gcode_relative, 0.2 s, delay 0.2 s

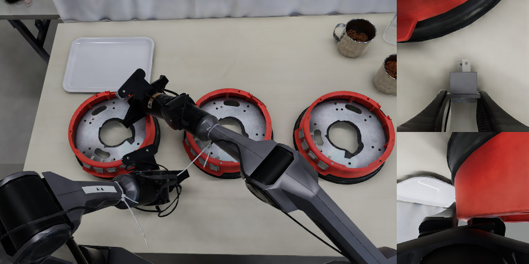R 421 257 67, 45 68 -58, -83 55 0, 13. L 199 177 21, 25 19 -95, 42 -91 -7, 24. Camera 0 1 853, 38 8 -92, 6 -100 -7

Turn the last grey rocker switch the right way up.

T1 G91 G1 X0.0 Y0.0 Z0.0 A0.0 B0.0 C0.0 S0.0
T2 G91 G1 X-2.7 Y11.1 Z26.5 A-0.9 B0.2 C2.1 S17.5
